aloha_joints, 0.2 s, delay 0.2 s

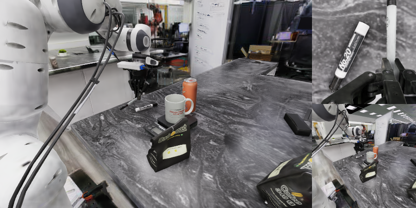R joints 7 19 16 -99 -1 103 16, 529 220 47, -26 -3 -97, -10 99 -1, 9. Camera 9 -376 397, 66 60 -45, 65 -76 -4
[0.118, 0.327, 0.282, -1.736, -0.025, 1.803, 0.280, 0.11]

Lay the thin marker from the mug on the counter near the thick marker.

[0.127, 0.416, 0.287, -1.689, -0.031, 1.799, 0.276, 0.00]
